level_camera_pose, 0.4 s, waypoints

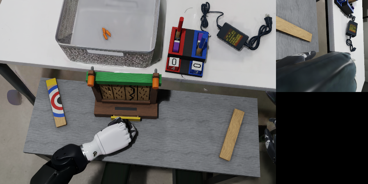R 369 834 219, -31 56 77, 12 -78 61, 26, tips -29 86 167, -31 136 176, -32 98 117, -51 101 113, -69 103 108. L -38 941 252, 25 57 78, 94 -34 -5, 16, tips -12 102 167, -14 139 177, 0 104 118, 20 108 119, 38 109 119. Camera 875, 0 93 36, 100 0 0
R592709305469556577512422561026t500500500i500500500m500500500r500500500l500500500 L490735313525557578594466495016t500500500i500500500m500500500r500500500l500500500

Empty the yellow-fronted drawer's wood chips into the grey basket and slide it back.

R592709305469556577512422561032 L491735315525558578594466495000t500499500
